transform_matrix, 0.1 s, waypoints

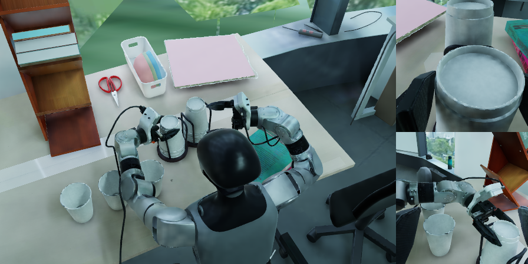R 270 -69 280, 38 93 -1, 92 -37 7, 83. L 412 2 140, 27 -94 -21, -96 -28 2, 63. Camera -391 246 1117, 58 -25 -77, -38 -92 1
right matrix: -0.061 0.924 0.376 0.270 0.039 -0.375 0.926 -0.069 0.997 0.071 -0.013 0.280; gripper: 0.083
left matrix: 0.074 -0.960 0.269 0.412 -0.202 -0.278 -0.939 0.002 0.977 0.015 -0.215 0.140; gripper: 0.063

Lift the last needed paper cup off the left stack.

right matrix: -0.059 0.929 0.365 0.271 0.038 -0.363 0.931 -0.068 0.998 0.069 -0.014 0.280; gripper: 0.084
left matrix: 0.071 -0.960 0.272 0.412 -0.193 -0.281 -0.940 0.002 0.979 0.014 -0.205 0.170; gripper: 0.054
